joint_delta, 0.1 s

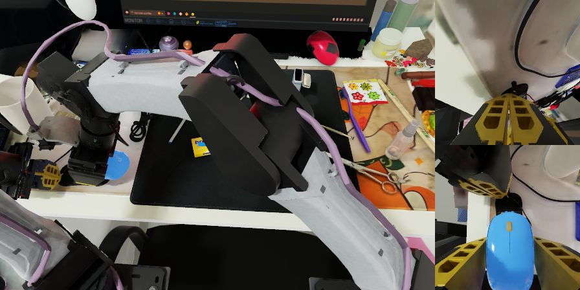R joints 63 140 118 -46 -14 -28, 219 295 41, -5 43 -90, 100 8 -2, 58. L joints 57 100 49 -46 28 -25, 195 377 17, 33 -34 -88, 93 -4 37, 0. Camera -81 3 544, 57 8 -81, 8 -100 -4

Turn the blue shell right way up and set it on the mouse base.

R502501503506497499490 L496499499497492498500
